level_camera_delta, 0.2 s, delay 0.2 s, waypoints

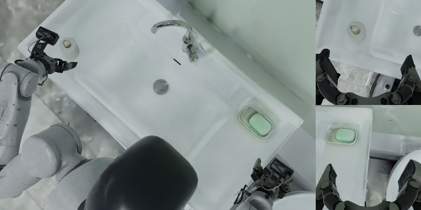R 390 1349 112, 49 57 66, 80 1 -60, 121. L -346 1332 510, 29 75 60, 91 -2 -42, 121. Camera 1518, 0 97 24, 100 0 0

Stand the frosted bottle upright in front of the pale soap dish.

L485546523494474504500
